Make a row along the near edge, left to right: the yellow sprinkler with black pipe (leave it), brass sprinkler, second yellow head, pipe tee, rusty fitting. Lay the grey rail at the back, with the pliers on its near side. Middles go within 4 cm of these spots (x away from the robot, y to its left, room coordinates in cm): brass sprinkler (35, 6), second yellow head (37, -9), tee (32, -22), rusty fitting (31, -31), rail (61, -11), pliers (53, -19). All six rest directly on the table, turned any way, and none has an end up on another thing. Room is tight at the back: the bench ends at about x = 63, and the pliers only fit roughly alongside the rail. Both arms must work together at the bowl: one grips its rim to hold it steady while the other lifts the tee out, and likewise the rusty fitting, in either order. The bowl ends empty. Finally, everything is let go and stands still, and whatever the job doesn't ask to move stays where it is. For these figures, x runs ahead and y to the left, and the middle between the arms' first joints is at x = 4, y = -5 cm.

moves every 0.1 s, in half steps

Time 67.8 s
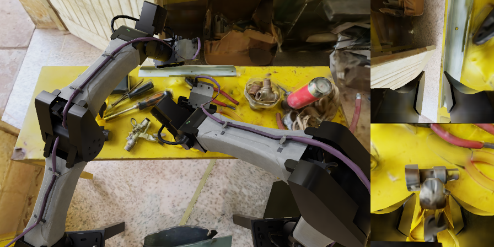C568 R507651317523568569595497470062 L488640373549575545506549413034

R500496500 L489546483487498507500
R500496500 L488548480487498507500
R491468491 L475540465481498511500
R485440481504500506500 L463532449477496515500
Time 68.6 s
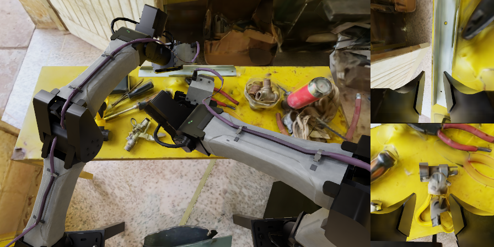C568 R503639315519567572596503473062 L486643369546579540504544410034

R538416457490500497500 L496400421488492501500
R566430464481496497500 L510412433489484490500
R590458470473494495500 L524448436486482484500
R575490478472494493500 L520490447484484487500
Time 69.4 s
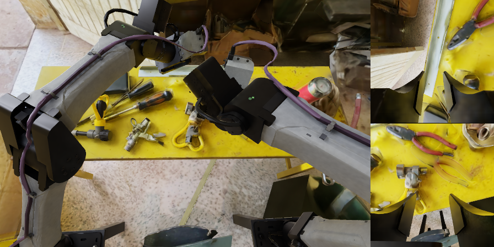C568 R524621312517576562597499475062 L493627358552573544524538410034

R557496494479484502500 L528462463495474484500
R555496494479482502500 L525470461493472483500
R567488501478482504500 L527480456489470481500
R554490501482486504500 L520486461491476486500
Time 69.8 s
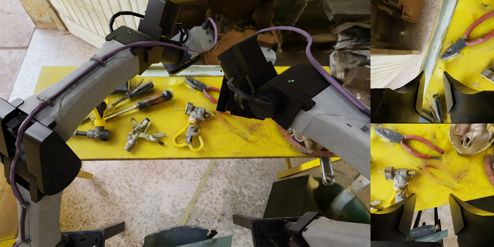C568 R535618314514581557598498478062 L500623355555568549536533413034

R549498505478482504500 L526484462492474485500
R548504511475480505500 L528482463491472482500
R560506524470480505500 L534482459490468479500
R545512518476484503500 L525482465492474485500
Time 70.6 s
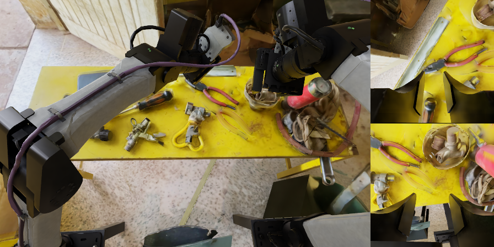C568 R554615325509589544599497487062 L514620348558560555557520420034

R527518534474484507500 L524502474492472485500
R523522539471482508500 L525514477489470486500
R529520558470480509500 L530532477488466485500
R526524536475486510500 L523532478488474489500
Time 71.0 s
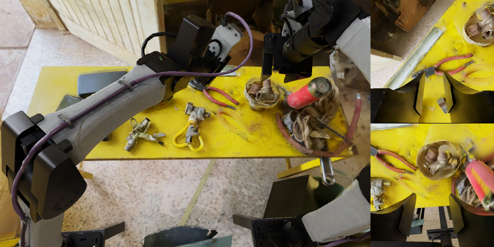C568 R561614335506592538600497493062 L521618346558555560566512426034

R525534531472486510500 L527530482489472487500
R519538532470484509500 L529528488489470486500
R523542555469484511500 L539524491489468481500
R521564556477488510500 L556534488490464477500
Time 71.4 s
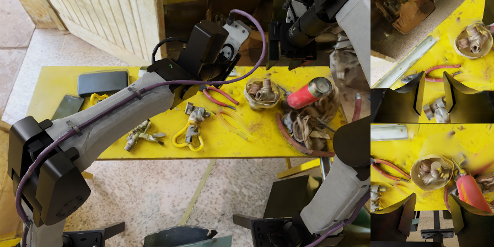C568 R566615346503594533600498498062 L528616344558549565574503432034

R515578546484492510500 L567542487487460473500
R502568523486492509500 L554544492489464478500
R491546518493494510500 L551544497488462476500
R487530511495496509500 L548542502488458471500
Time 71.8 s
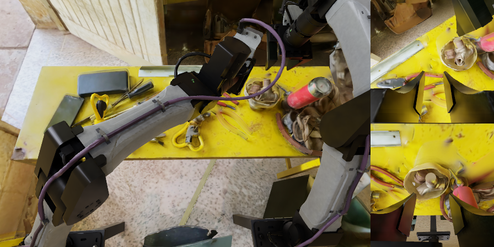C568 R568622350502596528600498500062 L538618341556545569580491441034

R493526492490500506500 L554550508488456471500
R499528479485502503500 L560564506487458473500
R499528479485502503500 L544586507487466486500
R498526483487502504500 L523596507487476500500
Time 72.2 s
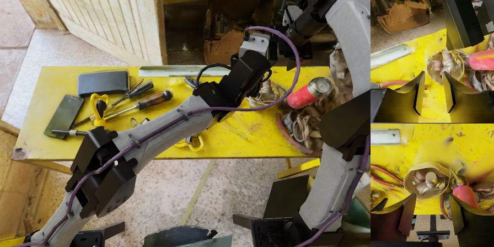C568 R568622349502596527600498500062 L550623342552538576585475454034

R496526487487502504500 L503596511486482509500
R495526488488502505500 L493580510489484512500
R496526491488502505500 L485566503489486512500
R496526494490502506500 L479560498490488515500
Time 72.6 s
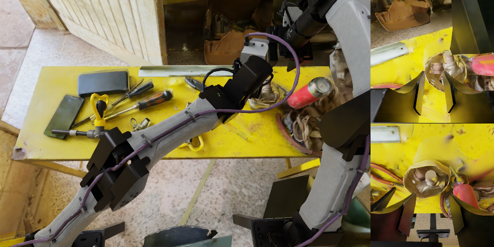C568 R568622348502597526600498500062 L553627344550538577586473457034

R496526494491502504500 L479546498492490512500
R496528495491502504500 L479536501495492511500
R496528495491502504500 L480530503495492509500
R496526495491502504500 L479524505496494507500
R496528495491502504500 L481518506496494507500
R496526495491502504500 L484514505497494505500
R496526495491502504500 L487508504500496504500
R496526495491502504500 L486502506
R496528495491502504500 L486502506
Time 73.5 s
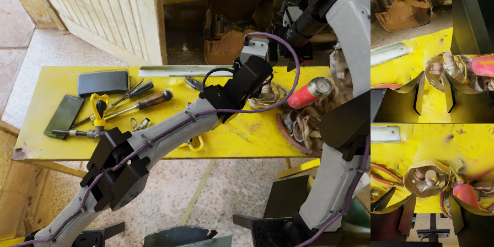C568 R568622348502597526600498500062 L553627344550538578586473457034

R496526495491502504500 L487504504498496504500
R496526495491502504500 L487504504498496504500
R496526495491502504500 L486504506500496504500
R496526495491502504500 L486504506500494504500
R496524495491502504500 L486504506500494504500
R496524495491502504500 L484504505500494504500
R496520495493502505500 L487504504498496504500
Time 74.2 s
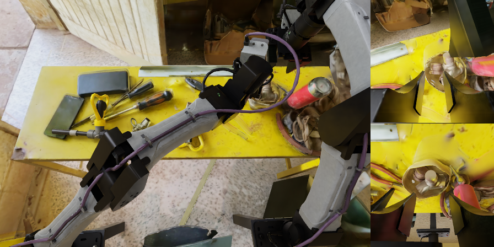C568 R569624348502597524600498501062 L553627344550538578586473457034

R496514498495502504500 L487506504498496504500
R496510498 L485506503498496504500
R498510499 L484506505500496504500
R496510498 L484506505499494506500
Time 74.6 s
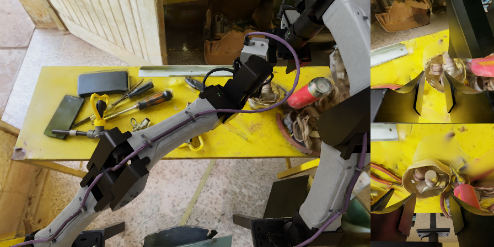C568 R569624348502597523600498501062 L553627344551537578586472457034

R496510498 L484508505497494505500
R498510499 L482508504497494505500
R496510498 L483510502497496505500
R498510499 L483512502496496507500
R498510499 L483512502496496507500
R496510498 L482512504496494507500
R496510498 L482512504496494507500
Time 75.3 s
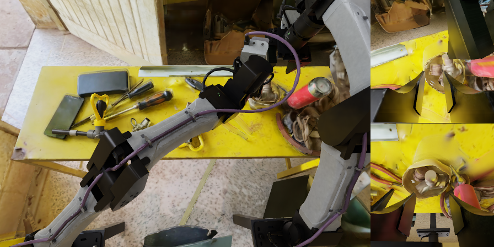C568 R569624348502597523600498501062 L553626344551537578586472457034

R492530503496502507484 L476540508494492512500
R486552509497502510484 L469574511491490518500
R482572513496502512490 L463604515487488525500
R481568515498502512500 L460612516486488527500
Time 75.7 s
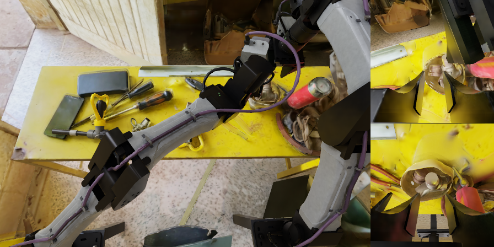C568 R568629347501598521600499501046 L553627345551537578586472457034

R482566522503502511500 L468628519484490526500
R484572523502502510500 L474630520485494524500
R485576520501502507500 L479618523487494520500
R485572521503502508500 L478610520488494519500
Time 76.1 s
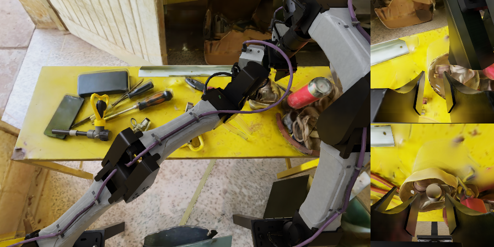C568 R567637349500598521600500501046 L554638348549540578587474459034

R487556516501502507500 L474590511488494519500
R487540511501502507500 L472574506490496520500
R490524506 L476546503493496514500
R494516504498502504500 L482530504495496509500
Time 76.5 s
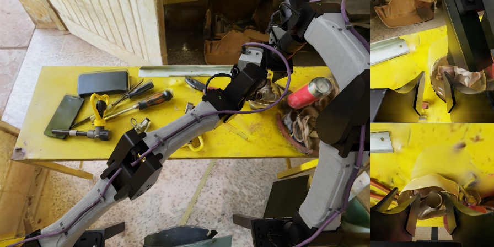C568 R567640350499597523600500501046 L554641349548541578588474459034

R496512498 L484526505498496508500
R496510498497502501500 L486520506499498506500
R498508499 L487514507
R498506499 L489510508500498504500
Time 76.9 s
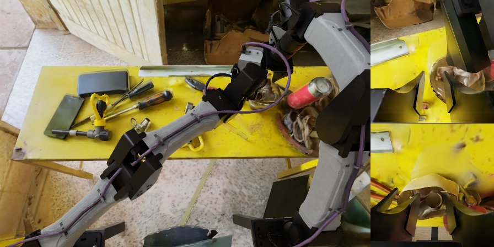C568 R567640350499597523600500501046 L555640350549540578587473459034

R498504499 L490506506501498503500
R498502499498502499500 L490510506
R501500498 L491508504501498503500
L491512504
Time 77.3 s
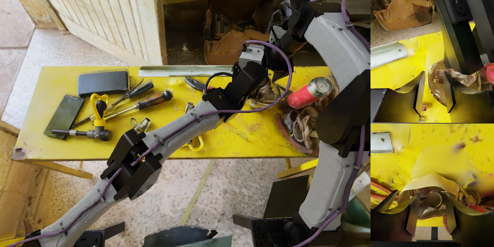C568 R567639351500597523600500501046 L555638350549537579587472459034

R501504498 L489514503
R499504497 L487518503496498507500
R499504497 L487520503496498507500
R501504498 L486520502496498507500
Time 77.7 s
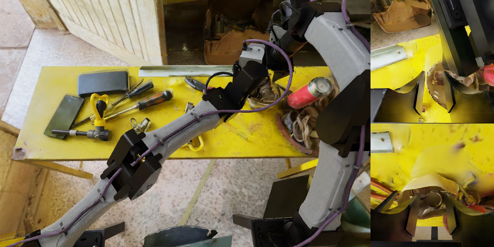C568 R567639351500597523600500500046 L556636350550536579586472458034

R499504497 L486524502495498509500
R499504497 L486526502495498509500
R501504498 L486526502495498509500
R499504497 L486526502495498509500
R499504497 L486526502495498509500
R501504498 L486526502495498509500
R499504497 L487526500495498509500
R499504497 L487526500495498509500
R501504498 L487524500496498507500
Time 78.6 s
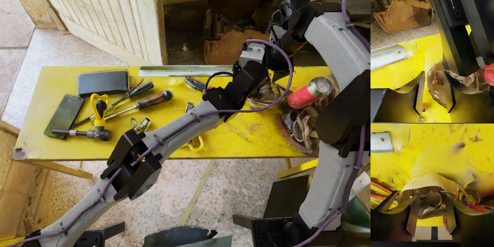C568 R567639351500597523600500500046 L556637350550536579586472458034

R499504497 L487522503496498507500
R499504497 L487522503496498507500
R501504498 L487522503496498507500
R499504497 L488520501496498507500
R499504497 L488520501497498505500
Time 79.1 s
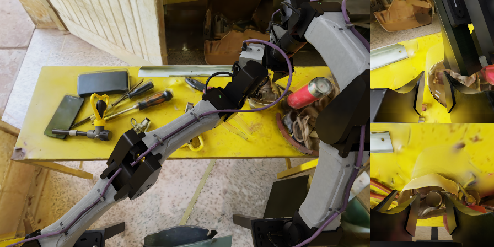C568 R567639351500597523600500500046 L555637350549537579587472459034

R501504498 L490518502497498505500
R501504498 L493518501
R499504497 L491518500
R499504497 L493516501
R501504498 L493516501
R501504498 L493516501
R499504497 L493516501
R499504497 L493516501
R501504498 L493514501
R501504498 L493514501
R499504497 L493514501
R501504498 L493514501
R501504498 L493514501
R499504497 L493520501
R501504498 L496526500
R501504498 L496530500
R501504498 L496530500
R501504498 L496530500
R499504497 L496530500
R501504498 L496530500
R500504500 L496530500
R500504500 L496530500
R500506500 L496530500
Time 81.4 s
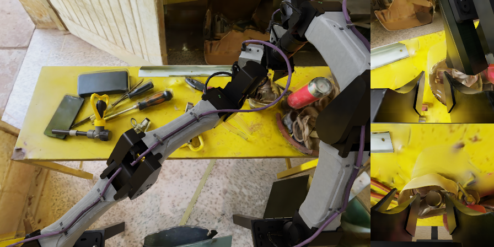C568 R567639351500597523600500500046 L555638350549538578587473459034

R499508497 L496526500
R499508497 L497520501
R499508497 L497518501
R499508497 L497514501
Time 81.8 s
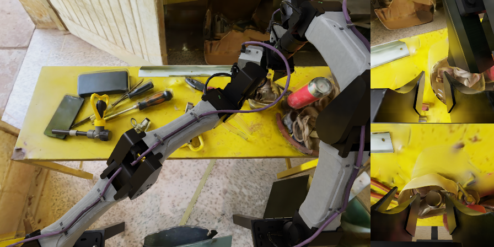C568 R567639351500597523600500500046 L554640350549539578587474459034

R499508497 L497514501
R499508497 L499512502
R499508497 L499508502
R499508497 L499506502
R499508497 L499506502
R499508497 L499506502
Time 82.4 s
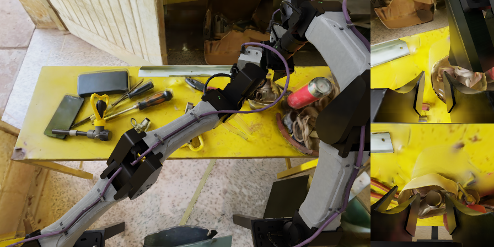C568 R567639351500597523600500500046 L554640350548540578587474459034

R499508497 L499506502
R499508497 L499508502
R499506497 L499508502
R499506497 L499508502
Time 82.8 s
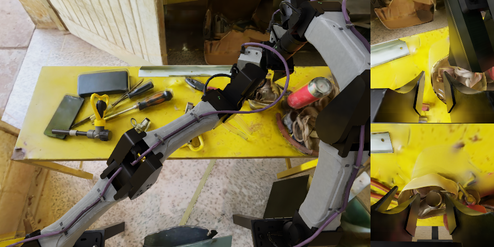C568 R567639351500597523600500500047 L554640350549539578587474459034

R499506497 L499506502
R499506497 L499506502
R499506497 L499506502
R499506497 L499506502
R501506498 L499506502
R501504498 L499506502
L499506502
hold
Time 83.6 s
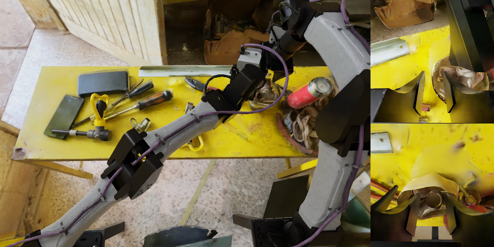C568 R567640351500598522600500500047 L554642350548540578587474459034

hold
L499494502
L500494500
R500500500500500500460 L499496502500500500466
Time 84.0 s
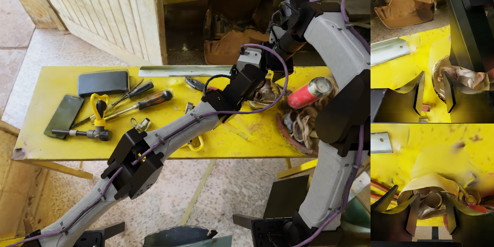C568 R567640351500598522600500500047 L554642350548540578587474459034

R500500500500500500460 L499500502500500500466
R499500502500500500469 L497502501499500502482
R497500501501498503470 L502504496497502501490
R497500501501498503470 L502502496497500501490
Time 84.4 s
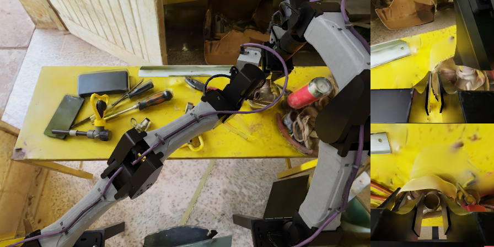C568 R568640351501598522600499499031 L554641351548539579588474459011

L499502497497500501490
L499502497
L502504496
L502504496
L502504496
L502504496
L502504496
L502504496
L500504496
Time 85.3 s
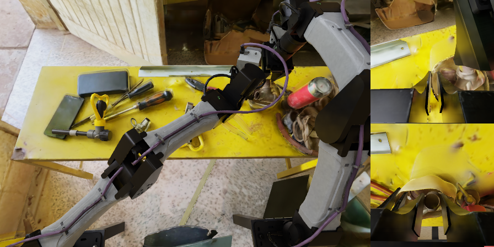C568 R568640351501598522600499499031 L554641351548539579588474459011

L499504497
L499504497
L499504497
R498472490 L500500500
R498442481502500501490
R499424479 L499498502500500500490
R495398470
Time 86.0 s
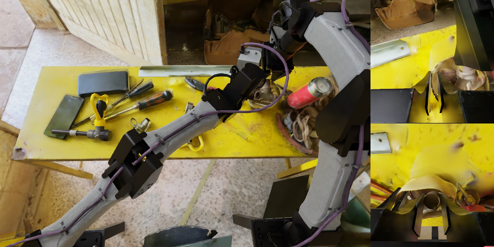C568 R568640351501598522600499499031 L554641351548540578588474460011

R492370460504498500490
R490352454
R494370463507498499490
R503378450507506499490
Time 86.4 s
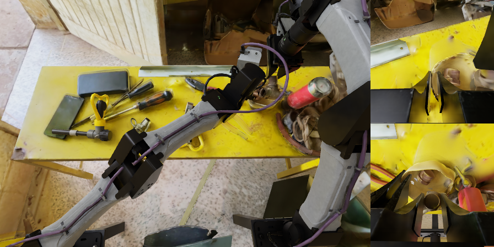C568 R567628346500598520600500499031 L554641351548540578587474459011

R509390435503512499490
R510402433502514501490
R508410437505528503490
R508424441511540505490
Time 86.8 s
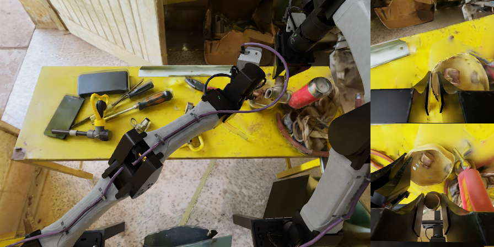C568 R568619338500598518600501494031 L554641351548540578587474459011

R505438429507552508490
R503442420507558508490
R495446436510560512490
R486454448511558517490
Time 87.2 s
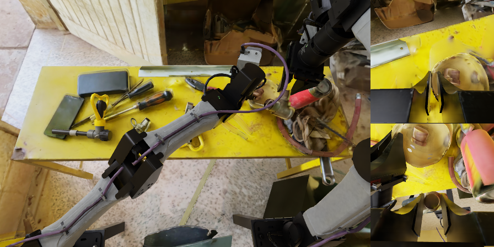C568 R567616325500599513595504470031 L554641351548539578587474459011

R485462459511560519490
R485470459511560519490
R485472459509560518490
R484472458509560518490
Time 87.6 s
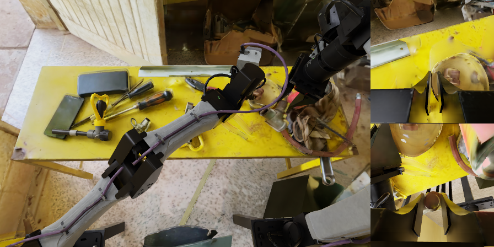C568 R566617316496599510583509445031 L554641351548539578587474459011

R482472461511560519490
R482476461511560519490
R480480465509560518490
R480482469509560518490
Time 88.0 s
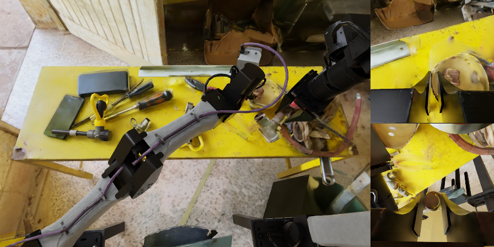C568 R564619307492599509565512425031 L554641351548539578587474459011

R478488477509560518490
R477492479508560520490
R465506480504552522490
R456518480501546525490
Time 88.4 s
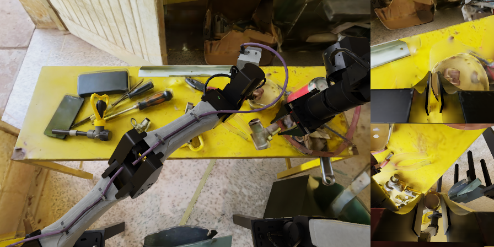C568 R561624300487599508543512411031 L554641351548539578587474459011

R458512490502536523490
R457520500500534522490
R456528511499532524490
R456532511498530521490
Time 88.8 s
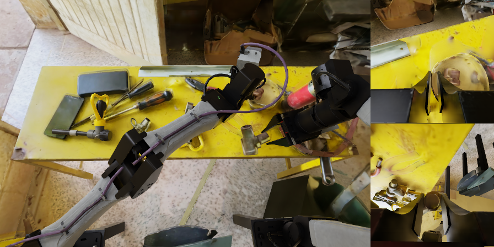C568 R557632296480598503526508404031 L554641351548539578587474459011

R447538515499526520490
R438544524499524520490
R442542526500520518490
R450538535503514511490
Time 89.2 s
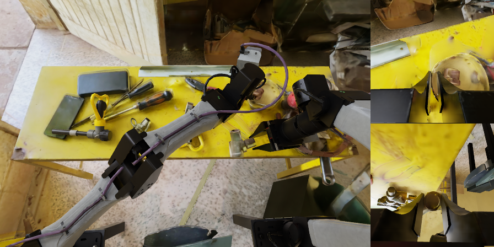C568 R551642295474597499517504402031 L554641351548539578587474459011

R458528542509510505490
R462522543512508504490
R468520535510506503490
R475516530508506502490
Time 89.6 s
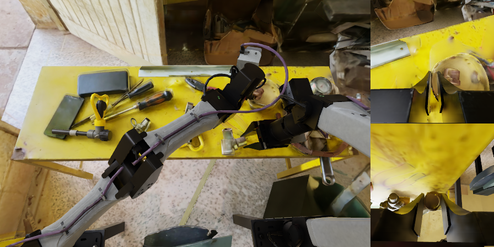C568 R547648298474597501515505401031 L554641351548539578587474459011

R477512527508504502490
R478508525508504502490
R485506521506502501490
R489504517
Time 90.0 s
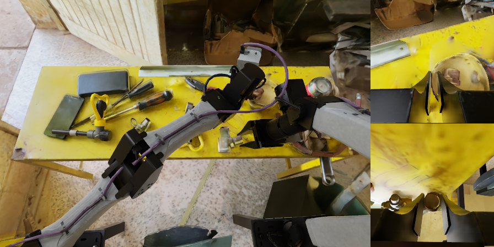C568 R544650300472596503513507401031 L554641351548539578587474459011

R494502517
R496494516
R498488517
R499484520504504497490
R501480521504504497490
R499480520504504497490
R499480520
R499480520
R499480520
R499480520
